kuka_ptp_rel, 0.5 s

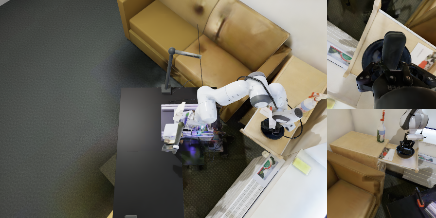R joints 5 39 -9 -113 11 145 -2, 577 -46 44, -10 3 -99, 20 98 1, 53. Camera -291 -560 1757, 0 37 -93, 100 -1 0

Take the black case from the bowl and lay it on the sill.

PTP_REL {A1 -0.96, A2 -8.94, A3 -5.35, A4 -3.77, A5 -1.08, A6 0.49, A7 -1.28}
GRIP(12.9)
